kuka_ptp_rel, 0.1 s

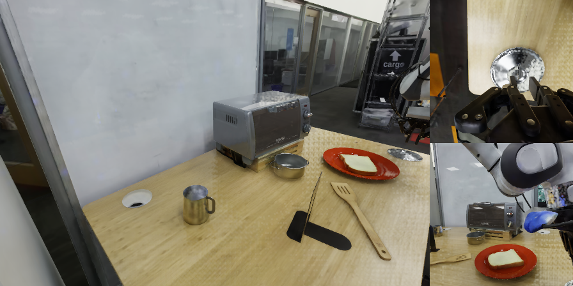R joints -35 35 -21 -105 15 148 15, 386 -580 82, 4 -20 -98, 98 19 0, 27. Camera 299 564 444, 70 -58 -41, -64 -77 -1

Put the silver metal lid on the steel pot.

PTP_REL {A1 -0.28, A2 1.07, A3 0.22, A4 0.66, A5 0.33, A6 0.36, A7 -0.19}
GRIP(26.2)
